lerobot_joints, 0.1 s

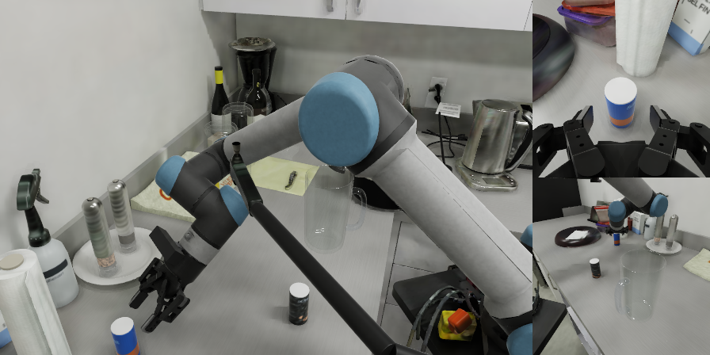R joints -189 -38 72 26 47 -230, 700 188 95, 46 61 -64, 79 -61 0, 64. Camera 274 667 754, 28 -81 -51, -94 -33 0
{"j1.pos": -189.5, "j2.pos": -37.8, "j3.pos": 72.2, "j4.pos": 26.4, "j5.pos": 47.2, "j6.pos": -230.3, "grip.pos": 75}

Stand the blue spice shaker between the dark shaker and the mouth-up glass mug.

{"j1.pos": -187.3, "j2.pos": -34.5, "j3.pos": 68.8, "j4.pos": 24.9, "j5.pos": 48.3, "j6.pos": -227.8, "grip.pos": 75}
